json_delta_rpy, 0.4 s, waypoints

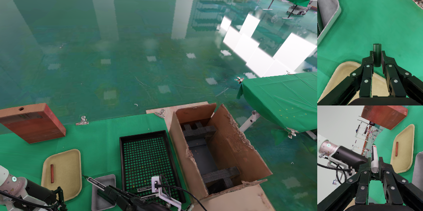R 340 50 207, 58 81 -9, 26 -29 -92, 13. L 332 255 61, -17 -19 -97, -68 73 -3, 14. Camera 221 -57 778, 63 -18 -75, -19 -98 7

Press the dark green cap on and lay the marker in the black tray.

{"right": {"position": {"x": 0.0, "y": -0.1, "z": -0.2}, "rotation": {"roll": 0.0, "pitch": 0.0, "yaw": -0.1}, "grip": 0.00}, "left": {"position": {"x": 64.1, "y": -68.7, "z": 74.9}, "rotation": {"roll": 3.2, "pitch": -1.8, "yaw": 7.9}, "grip": 0.00}}
